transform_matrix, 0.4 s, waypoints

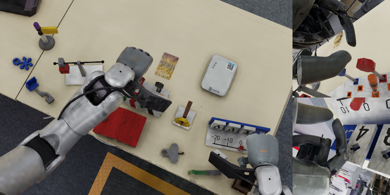R 448 -194 53, 9 -15 -98, 73 68 -4, 4, tips -32 155 33, -8 153 79, -19 121 31, -40 123 35, -59 115 34. L 476 185 134, 2 18 -98, -100 6 -1, 14, tips 45 -121 82, 40 -144 117, 16 -111 61, -1 -116 67, -23 -112 66. Camera 140 -5 1228, 25 13 -96, 47 -88 0
right matrix: -0.673 0.735 0.089 0.448 0.720 0.678 -0.149 -0.194 -0.170 -0.036 -0.985 0.053; gripper: 0.004; thumb: -0.032 0.155 0.033; index: -0.008 0.153 0.079; middle: -0.019 0.121 0.031; ring: -0.040 0.123 0.035; little: -0.059 0.115 0.034
left matrix: -0.059 -0.998 0.017 0.476 -0.983 0.061 0.176 0.185 -0.177 -0.007 -0.984 0.134; gripper: 0.014; thumb: 0.045 -0.121 0.082; index: 0.040 -0.144 0.117; middle: 0.016 -0.111 0.061; ring: -0.001 -0.116 0.067; little: -0.023 -0.112 0.066

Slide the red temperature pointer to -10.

right matrix: -0.673 0.734 0.091 0.449 0.719 0.679 -0.150 -0.198 -0.172 -0.035 -0.984 0.038; gripper: 0.001; index: -0.008 0.153 0.080
left matrix: -0.059 -0.998 0.017 0.476 -0.983 0.061 0.176 0.185 -0.176 -0.006 -0.984 0.134; gripper: 0.019
